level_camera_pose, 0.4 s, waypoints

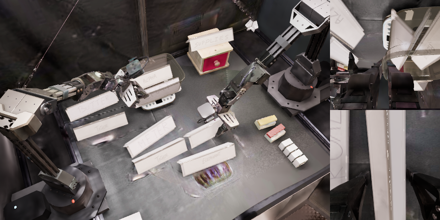R 178 910 540, -30 94 -18, -49 1 87, 63. L -73 809 627, 66 70 28, -40 1 92, 3. Camera 928, 0 82 57, 100 0 0
R545728385470594482451501587063 L482702407566570528460501592003

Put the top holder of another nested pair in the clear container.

R545728385470594482451501587024 L482702407566570528460501592000
